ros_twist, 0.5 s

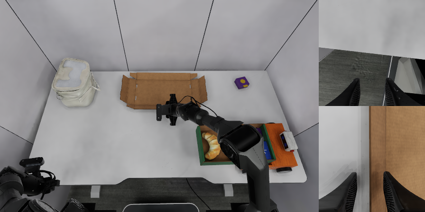R 454 -23 22, 47 33 -82, 87 -1 49, 30. L 96 435 73, 2 0 -100, 14 -99 1, 29. Camera 10 19 856, 49 -1 -87, -1 -100 0

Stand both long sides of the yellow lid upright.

right_twist: {linear: {x: -0.001, y: 0.001, z: 0.001}, angular: {x: 0.00, y: 0.00, z: 0.00}}
right_gripper: {position: 0.030}
left_twist: {linear: {x: 0.000, y: 0.000, z: 0.000}, angular: {x: 0.00, y: 0.00, z: 0.00}}
left_gripper: {position: 0.030}
